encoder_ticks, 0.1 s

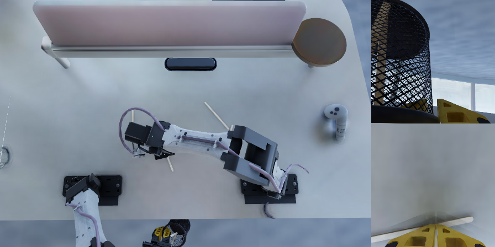R joints 71 120 84 -51 7 -31, 146 67 14, 13 4 -99, 97 22 14, 0. L joints -143 136 75 -58 -35 37, -161 64 -73, 67 -22 -71, 20 97 -11, 7. Camera 2 -2 846, 26 -2 -97, -1 -100 1
2861,3409,3009,1472,2128,1691,0,421,3600,2897,1390,1645,2466,7

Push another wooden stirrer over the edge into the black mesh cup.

2928,3384,2943,1471,2107,1805,0,421,3600,2897,1390,1645,2466,0
